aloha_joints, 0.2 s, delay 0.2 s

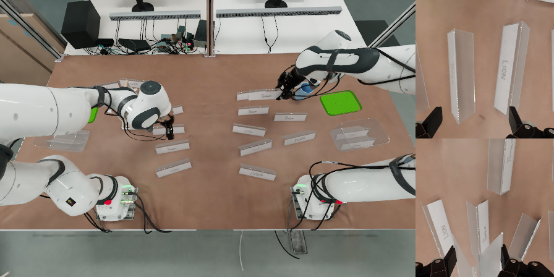R joints 10 0 2 -134 25 135 83, 487 -358 186, -2 29 -96, -100 -4 1, 61. L joints -40 -6 -6 -149 -2 143 -144, 298 223 132, -2 2 -100, 99 17 -2, 89. Camera -53 22 936, 35 1 -94, -1 -100 -1
[-0.703, -0.098, -0.106, -2.607, -0.029, 2.489, -2.517, 1.00, 0.182, 0.001, 0.029, -2.341, 0.428, 2.349, 1.450, 0.69]

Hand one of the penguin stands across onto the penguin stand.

[-0.721, -0.176, -0.131, -2.771, -0.046, 2.603, -2.553, 1.00, 0.106, -0.073, -0.050, -2.411, 0.410, 2.294, 1.273, 0.24]
